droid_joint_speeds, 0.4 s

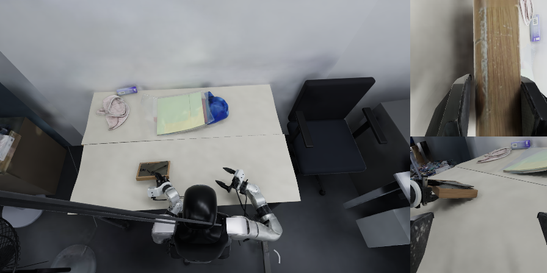R joints -7 -59 13 -15 65 2 41, 258 -93 124, 48 88 -3, 85 -47 -25, 80. L joints -7 12 -24 -17 -62 -57 60, 272 243 54, 71 60 -38, 44 4 90, 28. Camera -120 -19 1192, 49 1 -87, 2 -100 0

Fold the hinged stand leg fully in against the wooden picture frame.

[0.00, 0.00, 0.00, 0.00, 0.00, 0.00, 0.00, 0.00, -0.06, 0.03, 0.03, -0.01, 0.06, 0.09, 0.20, 0.16]
